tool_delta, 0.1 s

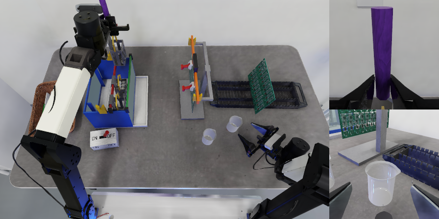R 320 794 329, -62 18 76, 78 -1 63, 74. L -204 458 600, 0 21 98, 100 -1 0, 18. Camera 870, -2 88 48, 100 2 0

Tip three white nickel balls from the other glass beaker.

R500500500500500500501 L497501500500501501482
